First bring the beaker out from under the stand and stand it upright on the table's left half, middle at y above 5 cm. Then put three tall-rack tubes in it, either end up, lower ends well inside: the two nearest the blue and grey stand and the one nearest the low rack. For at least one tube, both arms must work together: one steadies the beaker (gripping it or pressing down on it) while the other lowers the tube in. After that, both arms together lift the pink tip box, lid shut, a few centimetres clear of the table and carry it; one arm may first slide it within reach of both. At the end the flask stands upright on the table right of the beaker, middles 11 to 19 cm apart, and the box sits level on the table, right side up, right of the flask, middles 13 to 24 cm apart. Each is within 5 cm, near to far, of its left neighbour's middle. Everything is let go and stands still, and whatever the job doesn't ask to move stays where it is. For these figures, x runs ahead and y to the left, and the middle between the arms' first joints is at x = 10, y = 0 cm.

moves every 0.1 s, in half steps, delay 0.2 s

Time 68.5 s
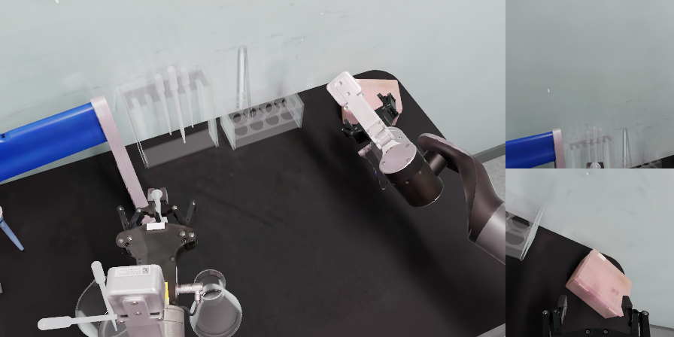C556 R555673405495547588576445533070e609626288 L470623327491493599600502509007e413604218

L445502445499504502494
L447508444497504503494
L445510445499502504494
R495512517 L461532456498502506494
R492522535 L474556468498500508494
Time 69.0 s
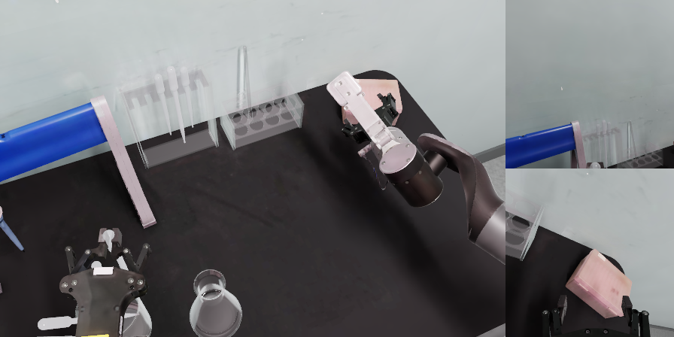C556 R555673405495547588576445533070e608626288 L458623313496493600600503504007e407599198

R494530544 L492572483498498508494
R495530548 L502578494498498508494
R497534547 L511580499496500507494
R498538545 L508580500496500507494
R501524525 L504548499e507530510
